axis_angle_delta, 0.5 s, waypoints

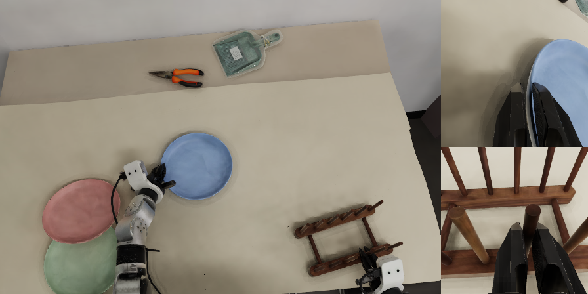R 217 -370 63, 89 19 -42, 20 -98 -3, 7. L 463 111 26, 85 -22 -48, 8 -84 53, 5. Camera 71 -33 1015, 41 -1 -91, -4 -100 0

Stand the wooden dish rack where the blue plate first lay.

right position: -0.7 -0.9 -0.8; rotation: -0.68 0.36 -0.64 1.7; gripper: 2.9
left position: -0.1 -1.1 -0.2; rotation: 0.44 -0.02 -0.90 1.7; gripper: 2.4
